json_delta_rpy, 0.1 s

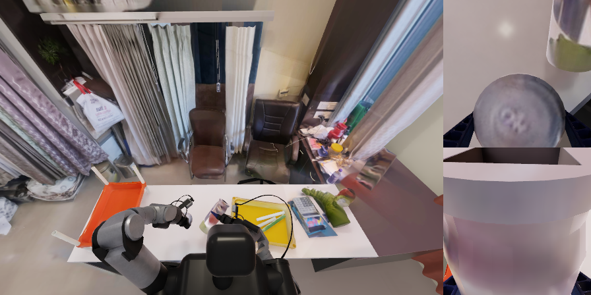R 387 21 203, 66 69 -30, 15 -51 -85, 85. L 328 204 267, 26 -25 -93, -69 -72 0, 82. Camera -67 16 1302, 69 -4 -72, -3 -100 2

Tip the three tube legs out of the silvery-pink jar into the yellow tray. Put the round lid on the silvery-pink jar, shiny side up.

{"right": {"position": {"x": 9.4, "y": 10.0, "z": 0.8}, "rotation": {"roll": -3.3, "pitch": -5.4, "yaw": 2.6}, "grip": 0.43}, "left": {"position": {"x": 1.1, "y": -1.0, "z": 1.3}, "rotation": {"roll": 0.0, "pitch": -0.2, "yaw": -0.1}, "grip": 0.40}}
